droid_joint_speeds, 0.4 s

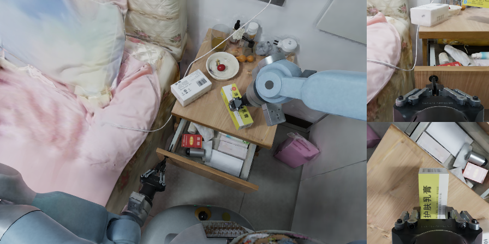R joints -105 -62 71 109 -19 30 -32, 480 -93 83, 27 11 -96, -34 94 1, 44. L joints 160 28 -53 -137 -48 -30 -70, 309 156 -48, 82 -29 -49, -33 -94 0, 7. Camera 122 79 807, 38 1 -93, 3 -100 0

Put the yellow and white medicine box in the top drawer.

[0.04, -0.02, -0.03, 0.01, 0.00, 0.00, 0.04, 0.66, 0.00, 0.00, 0.00, 0.00, 0.00, 0.00, 0.00, 1.00]
